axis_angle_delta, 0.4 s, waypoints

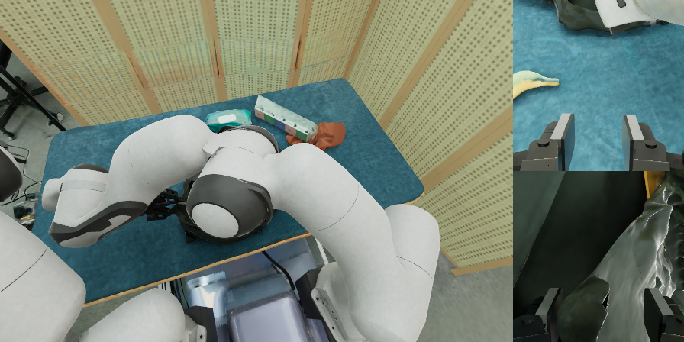R 348 165 98, -6 -79 -60, 19 -60 77, 45. L 493 532 286, -18 -73 -66, -97 23 0, 28. Camera 0 8 808, 50 -14 -86, -27 -96 0

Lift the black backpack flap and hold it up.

right position: 2.2 -2.1 5.7; rotation: 0.64 0.56 0.52 26.3; gripper: 4.5
left position: 0.0 0.0 0.0; gripper: 2.8
